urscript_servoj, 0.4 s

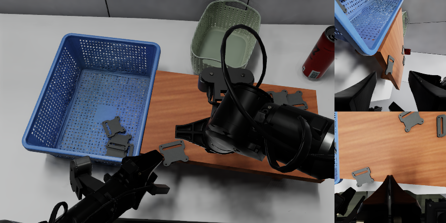R joints 55 92 -70 -18 64 64, 227 -65 185, 32 -1 -95, -1 -100 0, 0. L joints -72 88 -9 -40 -58 -79, 183 47 144, 71 -62 -34, 26 -22 94, 58. Camera -2 11 691, 48 2 -88, 5 -100 0
servoj([0.9670, 1.6008, -1.2270, -0.3106, 1.1207, 1.1090]) # right
rq_move(255) # right
servoj([-1.2594, 1.5351, -0.1531, -0.7043, -1.0132, -1.3807]) # left
rq_move(107) # left

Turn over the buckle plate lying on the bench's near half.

servoj([0.9593, 1.6012, -1.2216, -0.3095, 1.1118, 1.1114]) # right
rq_move(254) # right
servoj([-1.2584, 1.5396, -0.1543, -0.6991, -1.0255, -1.3860]) # left
rq_move(106) # left
